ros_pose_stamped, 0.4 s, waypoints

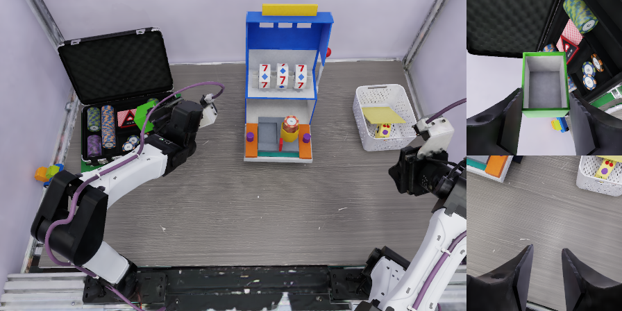R 197 -336 250, 79 21 -57, 26 -97 0, 30. L 400 226 179, 85 31 -44, -33 -35 -88, 48. Camera -168 15 970, 49 1 -87, -1 -100 -2
right_pose: {position: {x: 0.1973, y: -0.3357, z: 0.2502}, orientation: {x: -0.878, y: -0.117, z: -0.459, w: 0.061}}
right_gripper: {position: 0.0300}
left_pose: {position: {x: 0.4001, y: 0.2265, z: 0.1793}, orientation: {x: -0.743, y: 0.408, z: -0.350, w: 0.399}}
left_gripper: {position: 0.0478}

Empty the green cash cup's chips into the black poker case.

right_pose: {position: {x: 0.1973, y: -0.3356, z: 0.2504}, orientation: {x: -0.879, y: -0.117, z: -0.459, w: 0.061}}
right_gripper: {position: 0.0302}
left_pose: {position: {x: 0.3695, y: 0.1179, z: 0.2141}, orientation: {x: -0.803, y: 0.207, z: -0.507, w: 0.237}}
left_gripper: {position: 0.0415}
